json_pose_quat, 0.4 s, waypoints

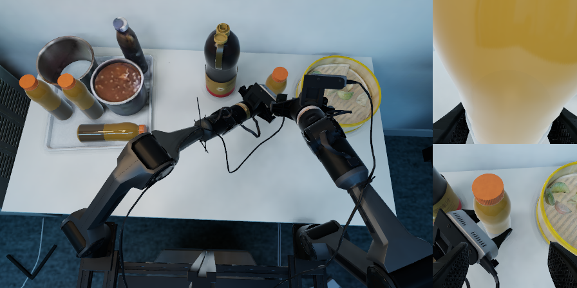R 332 -226 242, 70 -1 -71, -5 -100 -4, 69. L 430 -200 72, 59 -69 -42, -76 -65 1, 60. Camera -8 -26 895, 32 -1 -95, 1 -100 1
{"right": {"position": [0.332, -0.226, 0.242], "rotation": [0.010, -0.924, 0.032, -0.380], "gripper": 0.069}, "left": {"position": [0.430, -0.200, 0.072], "rotation": [0.229, 0.766, -0.348, 0.490], "gripper": 0.060}}

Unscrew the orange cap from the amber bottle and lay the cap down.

{"right": {"position": [0.386, -0.209, 0.250], "rotation": [-0.028, -0.928, 0.117, -0.352], "gripper": 0.068}, "left": {"position": [0.426, -0.202, 0.067], "rotation": [0.226, 0.766, -0.354, 0.486], "gripper": 0.020}}
